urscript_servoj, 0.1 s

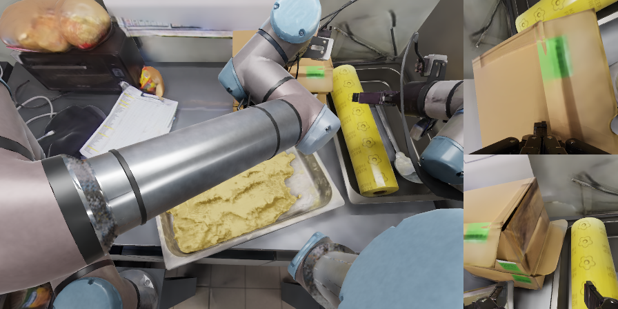R joints 49 -99 131 -139 -47 139, 521 -330 234, 60 37 -71, 23 -93 -29, 87. L joints 38 -73 95 -139 -68 -125, 611 -107 269, 56 -10 -82, -81 16 -57, 1. Camera 81 2 769, 43 4 -90, 4 -100 -3
servoj([0.8527, -1.7257, 2.2902, -2.4341, -0.8263, 2.4185]) # right
rq_move(1) # right
servoj([0.6718, -1.2743, 1.6543, -2.4333, -1.1950, -2.1757]) # left
rq_move(253) # left

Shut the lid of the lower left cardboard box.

rq_move(0) # right
servoj([0.6691, -1.2695, 1.6645, -2.4443, -1.1958, -2.1793]) # left
rq_move(254) # left
